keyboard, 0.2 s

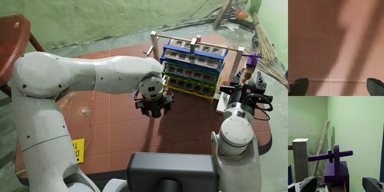R 272 558 431, 43 5 90, 90 0 -43, 45. L -49 738 410, -1 100 0, -99 -1 -11, 57. Camera 851, -12 82 56, 99 14 0

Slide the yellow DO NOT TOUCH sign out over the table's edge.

R> a3 s6 L> x1
